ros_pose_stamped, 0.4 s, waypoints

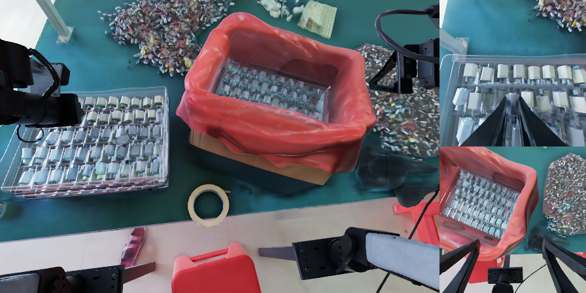R 276 -354 302, 47 -1 -88, -1 -100 0, 98. L 389 314 116, 55 1 -83, 1 -100 0, 19. Camera 50 16 550, 44 -11 -89, -11 -99 6
right_pose: {position: {x: 0.2760, y: -0.3544, z: 0.3016}, orientation: {x: 0.970, y: -0.005, z: 0.243, w: 0.003}}
right_gripper: {position: 0.0982}
left_pose: {position: {x: 0.3892, y: 0.3143, z: 0.1157}, orientation: {x: -0.957, y: -0.005, z: -0.290, w: 0.003}}
left_gripper: {position: 0.0194}

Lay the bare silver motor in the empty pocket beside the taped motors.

right_pose: {position: {x: 0.2761, y: -0.3545, z: 0.3017}, orientation: {x: 0.970, y: -0.005, z: 0.243, w: 0.003}}
left_pose: {position: {x: 0.3870, y: 0.3146, z: 0.1065}, orientation: {x: -0.956, y: -0.003, z: -0.293, w: 0.001}}
left_gripper: {position: 0.0075}
